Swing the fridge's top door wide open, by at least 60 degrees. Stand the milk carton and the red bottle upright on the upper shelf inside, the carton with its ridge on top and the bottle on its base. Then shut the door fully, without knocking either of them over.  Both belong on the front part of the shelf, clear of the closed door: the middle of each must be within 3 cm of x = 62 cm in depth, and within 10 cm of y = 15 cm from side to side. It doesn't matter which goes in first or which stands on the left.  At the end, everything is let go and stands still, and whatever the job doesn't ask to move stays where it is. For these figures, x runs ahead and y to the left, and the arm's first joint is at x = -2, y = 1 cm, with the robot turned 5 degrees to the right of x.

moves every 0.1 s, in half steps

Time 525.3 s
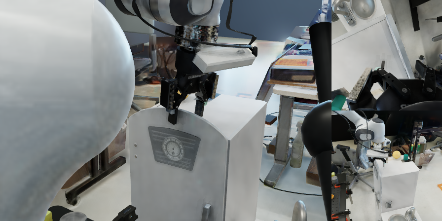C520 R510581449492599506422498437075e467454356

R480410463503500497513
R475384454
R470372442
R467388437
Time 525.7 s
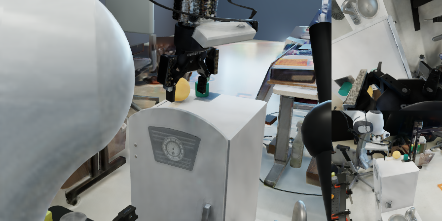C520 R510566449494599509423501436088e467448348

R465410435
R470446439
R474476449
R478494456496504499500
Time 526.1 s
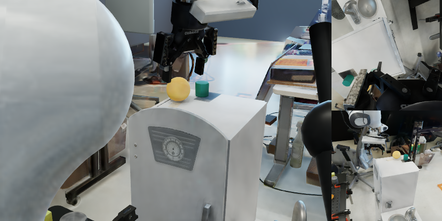C520 R508557446493599510423501436088e467443340

R481502462496504499500
R483502463496504499500
R484500468
R486496472
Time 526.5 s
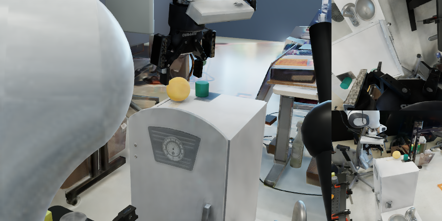C520 R507558443494600508422500437088e467442339

R490496479
R496496487
R500498494
R503502503
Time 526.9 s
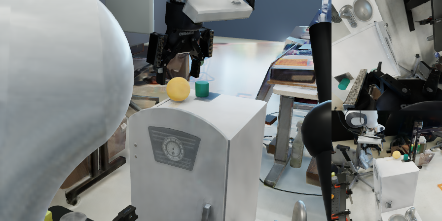C520 R505557440493599507422499438088e467441336

R504504507
R503504508
R503504508
R504504507
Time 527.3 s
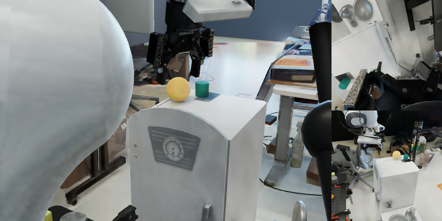C520 R505557440493599508422499438088e467441336

R503504506
R503506506
R503504506
R501504504
R501502504
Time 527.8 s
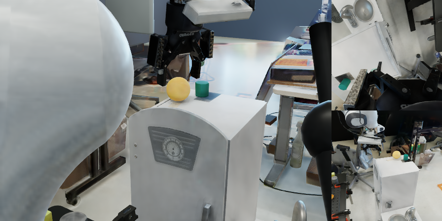C520 R506558440494599508422500438088e467441336

R501498504
R501498504
R500496506
R501498504
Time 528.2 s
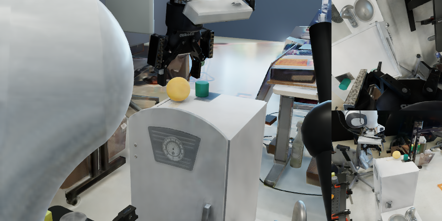C520 R506558441494600508422500438088e467441336

R500498503
hold
hold
hold
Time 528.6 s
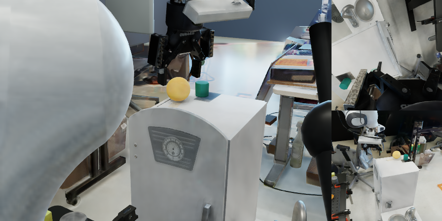C520 R506557441494600508422500438088e467441337

hold
hold
hold
hold
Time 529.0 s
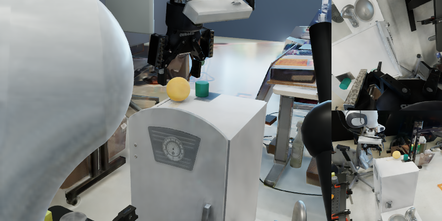C520 R506557441494600508422500438088e467441337

hold
hold
hold
hold
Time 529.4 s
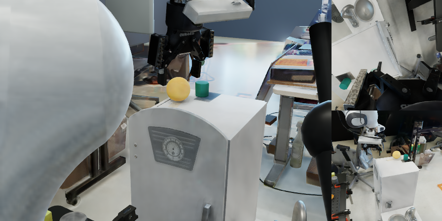C520 R506557441494600508422500438088e467441337

hold
hold
hold
hold
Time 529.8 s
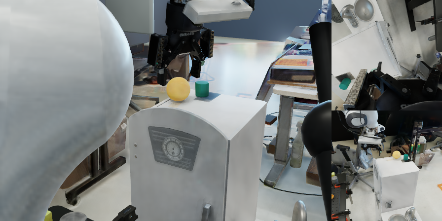C520 R506557441494600508422500438088e467441337

done
